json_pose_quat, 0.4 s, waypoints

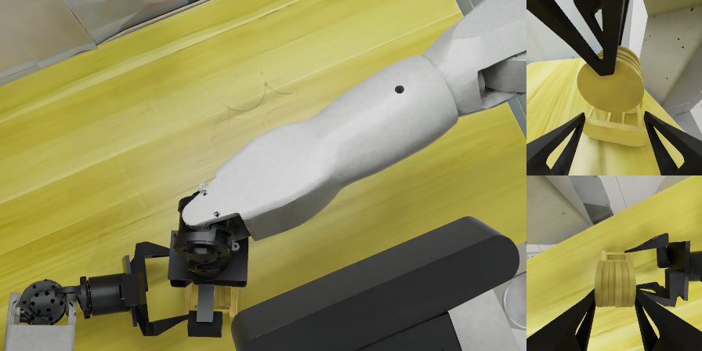R 245 110 150, -20 9 -98, 41 91 0, 54. L 250 152 75, -24 -94 -24, -97 25 -2, 90. Camera 167 64 1249, 16 -7 -98, -38 -92 0
{"right": {"position": [0.245, 0.110, 0.150], "rotation": [0.106, -0.210, -0.972, -0.025], "gripper": 0.054}, "left": {"position": [0.250, 0.152, 0.075], "rotation": [0.484, 0.476, -0.627, 0.382], "gripper": 0.090}}

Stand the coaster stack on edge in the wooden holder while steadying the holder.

{"right": {"position": [0.244, 0.113, 0.145], "rotation": [0.108, -0.209, -0.972, -0.025], "gripper": 0.043}, "left": {"position": [0.249, 0.153, 0.070], "rotation": [0.484, 0.486, -0.623, 0.376]}}
